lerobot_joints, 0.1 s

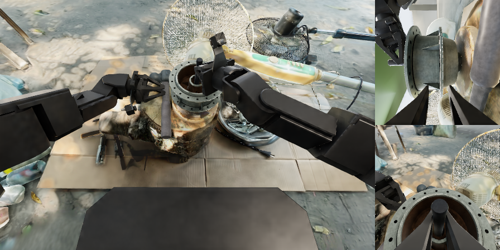R joints -39 27 64 -105 -45 -29 28, 606 -11 415, 77 54 -35, 56 -82 -3, 16. L joints 49 -27 -82 41 -20 34 74, 609 114 320, -5 -100 -5, 1 5 -100, 27. Torso joints 328. Base. Camera 219 23 760, 50 0 -87, 0 -100 0
{"right_j1.pos": -38.9, "right_j2.pos": 27.3, "right_j3.pos": 64.2, "right_j4.pos": -104.7, "right_j5.pos": -44.6, "right_j6.pos": -29.5, "right_j7.pos": 28.0, "right_grip.pos": 16, "left_j1.pos": 49.4, "left_j2.pos": -27.0, "left_j3.pos": -82.3, "left_j4.pos": 41.0, "left_j5.pos": -19.9, "left_j6.pos": 34.0, "left_j7.pos": 74.5, "left_grip.pos": 27, "t1.pos": 327.9, "forward.pos": 0.0, "left.pos": 0.0, "turn_left.pos": 0.0}

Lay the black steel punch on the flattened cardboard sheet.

{"right_j1.pos": -39.1, "right_j2.pos": 27.3, "right_j3.pos": 64.2, "right_j4.pos": -104.9, "right_j5.pos": -44.7, "right_j6.pos": -29.5, "right_j7.pos": 28.2, "right_grip.pos": 0, "left_j1.pos": 49.4, "left_j2.pos": -27.0, "left_j3.pos": -82.3, "left_j4.pos": 41.0, "left_j5.pos": -19.9, "left_j6.pos": 34.0, "left_j7.pos": 74.5, "left_grip.pos": 28, "t1.pos": 327.9, "forward.pos": 0.0, "left.pos": -0.1, "turn_left.pos": 0.0}
